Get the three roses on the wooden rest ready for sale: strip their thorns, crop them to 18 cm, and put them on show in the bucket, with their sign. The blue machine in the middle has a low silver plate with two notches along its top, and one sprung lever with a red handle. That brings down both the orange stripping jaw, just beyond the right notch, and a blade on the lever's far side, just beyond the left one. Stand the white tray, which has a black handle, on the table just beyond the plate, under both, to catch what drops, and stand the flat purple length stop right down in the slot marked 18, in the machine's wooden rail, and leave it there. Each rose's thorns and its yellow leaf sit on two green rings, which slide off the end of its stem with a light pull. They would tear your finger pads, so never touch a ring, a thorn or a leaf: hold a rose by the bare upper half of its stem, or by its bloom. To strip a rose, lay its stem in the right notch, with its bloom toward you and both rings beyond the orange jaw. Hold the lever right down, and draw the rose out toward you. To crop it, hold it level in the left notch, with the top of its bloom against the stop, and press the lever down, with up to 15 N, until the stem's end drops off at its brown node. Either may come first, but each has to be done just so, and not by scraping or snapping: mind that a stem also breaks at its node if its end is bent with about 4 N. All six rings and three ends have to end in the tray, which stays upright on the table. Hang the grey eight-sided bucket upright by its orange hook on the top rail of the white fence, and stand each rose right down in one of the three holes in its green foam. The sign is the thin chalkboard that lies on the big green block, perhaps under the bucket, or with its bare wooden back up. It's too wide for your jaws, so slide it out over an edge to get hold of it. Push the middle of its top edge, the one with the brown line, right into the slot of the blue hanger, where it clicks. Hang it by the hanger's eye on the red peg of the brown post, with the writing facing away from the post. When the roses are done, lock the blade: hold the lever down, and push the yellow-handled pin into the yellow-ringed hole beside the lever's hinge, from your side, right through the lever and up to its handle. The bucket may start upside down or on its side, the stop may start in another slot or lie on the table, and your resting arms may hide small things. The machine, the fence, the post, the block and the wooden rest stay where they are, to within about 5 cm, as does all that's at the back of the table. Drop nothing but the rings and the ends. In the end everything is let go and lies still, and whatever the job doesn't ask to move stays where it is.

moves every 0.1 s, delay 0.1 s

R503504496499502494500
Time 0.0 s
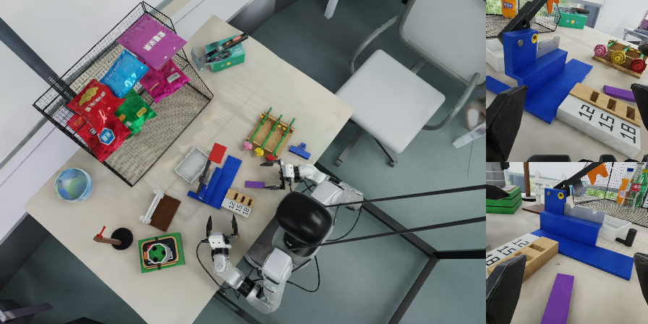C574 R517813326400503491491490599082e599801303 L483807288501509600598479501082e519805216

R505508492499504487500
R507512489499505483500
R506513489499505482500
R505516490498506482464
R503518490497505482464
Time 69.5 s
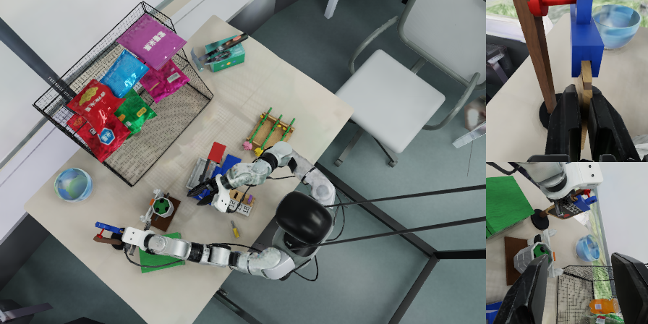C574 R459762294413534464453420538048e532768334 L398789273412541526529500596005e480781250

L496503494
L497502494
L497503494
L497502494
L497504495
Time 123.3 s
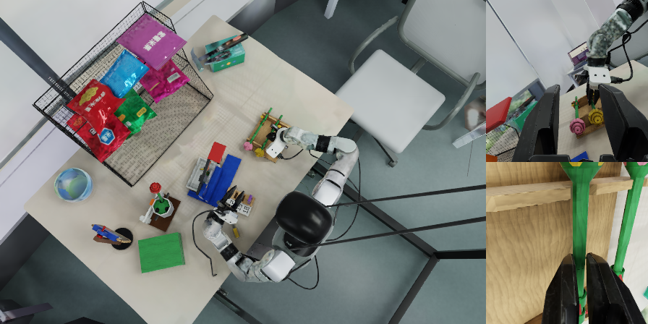C574 R525826371452582531429443542009e590776339 L500789307558477578575552459029e502808241

R499482498
R495463490497497502492
R489449486495496505492
R481448471490493508492
R475454461485491511492
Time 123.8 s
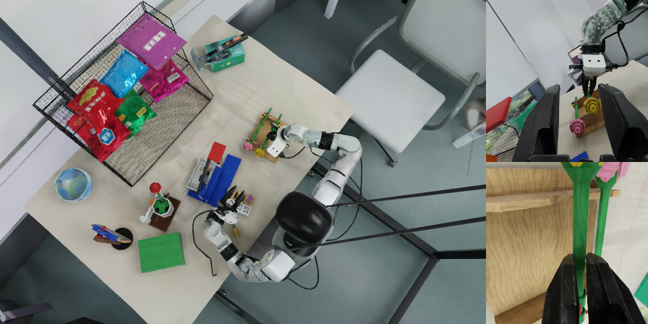C574 R523813366449583523428445542009e590771340 L500789307558478578575552459029e502808241

R474460454483489511492
R474461453483488511492
R476466456485489510492
R480473460486491509492
R485480467488493507492
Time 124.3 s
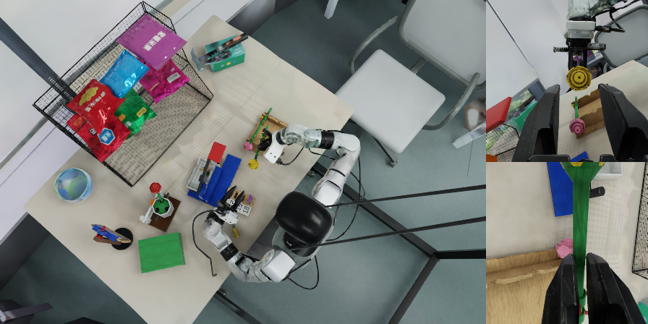C574 R512798347436576495430443543009e588769341 L500789307558478578575552459029e502808241

R486484466487492506492
R486485464486491507492
R489489472488493505492e490513503
R490493473487492505492e491516502
R489493473486491507492
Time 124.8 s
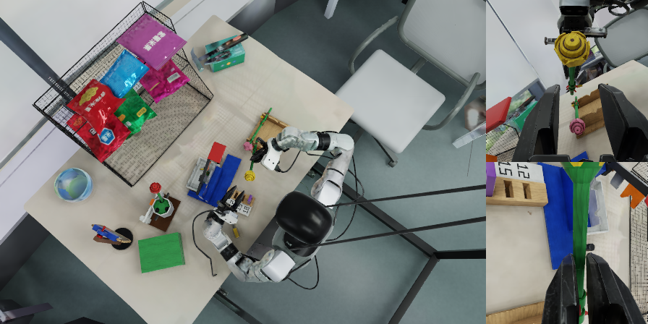C574 R506792333430567474430444544009e584774342 L500789307558478578575552459029e502808241

R493495480490493505492
R494496483489492506492
R493497483487491507492
R494497486489492506492
R495499487489492506492
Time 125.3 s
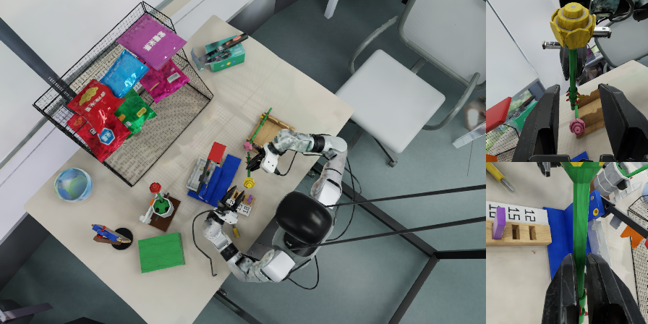C574 R503791325429554454429446546009e581781342 L500789307558478578575552459029e502808241

R495499488488491508492
R496499489489492507492
R497500491490493506492
R498501491490493505492
R497500490488492506492
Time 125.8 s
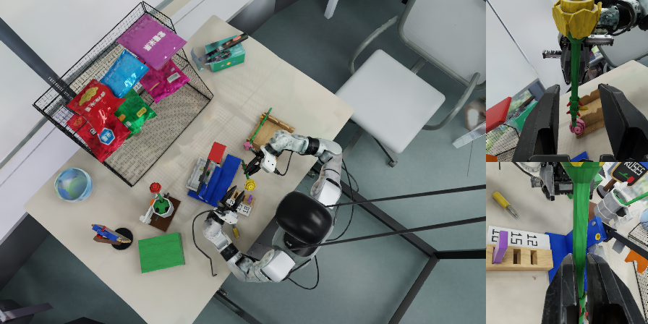C574 R501791321430539440430446546009e577788340 L500789307558478578575552459029e502808241

R498500491489492507492
R498500491489491507492
R497499491488491508492
R498498494492494505492
R499496496496497503492
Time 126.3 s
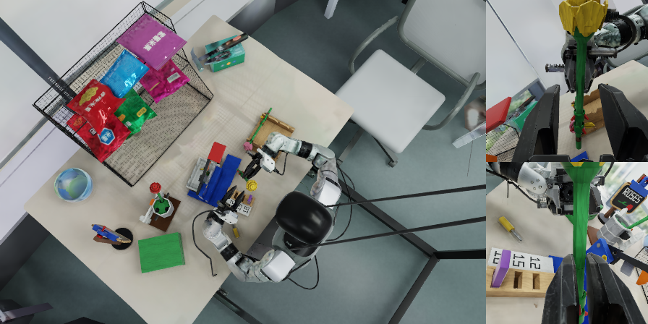C574 R500793318435523428429447547009e574793337 L500789307558478578575552459029e502808241

R501495498
R500495498
R500495498
R500495498
R500496498
